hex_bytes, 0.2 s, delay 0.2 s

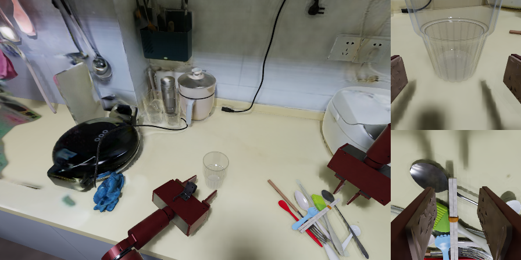R 432 490 298, 1 100 -1, 49 -1 -87, 30. L 23 507 337, 65 26 72, 74 -1 -67, 74. Base. Camera 550, 0 63 77, 100 0 0

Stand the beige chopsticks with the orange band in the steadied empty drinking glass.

7FC7D78378167FF8009F57C17C884E8117F180F000800800800
